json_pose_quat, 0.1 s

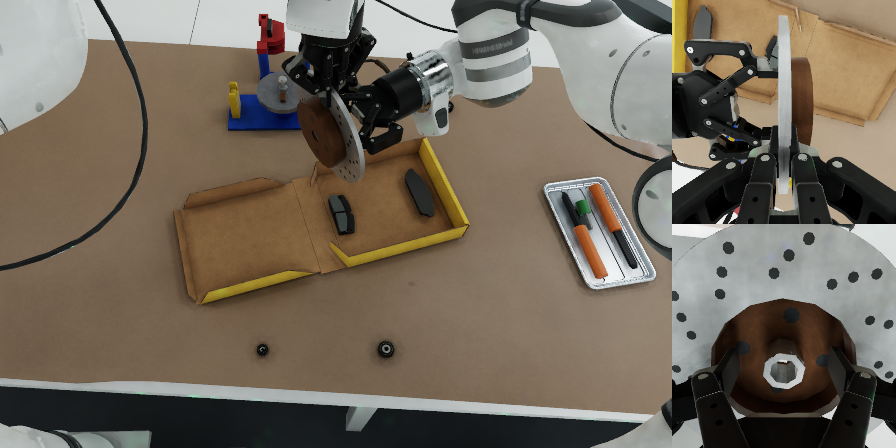R 474 23 257, -58 82 -3, -82 -58 0, 72. L 477 19 332, 1 0 -100, -58 81 0, 9. Camera -9 7 837, 49 -1 -87, 4 -100 4
{"right": {"position": [0.474, 0.023, 0.257], "rotation": [0.320, -0.638, 0.331, 0.617], "gripper": 0.072}, "left": {"position": [0.477, 0.019, 0.332], "rotation": [0.003, -0.307, 0.952, -0.002], "gripper": 0.009}}

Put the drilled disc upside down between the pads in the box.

{"right": {"position": [0.475, 0.023, 0.258], "rotation": [0.318, -0.639, 0.329, 0.618], "gripper": 0.087}, "left": {"position": [0.477, 0.019, 0.331], "rotation": [-0.001, -0.307, 0.952, 0.000], "gripper": 0.035}}
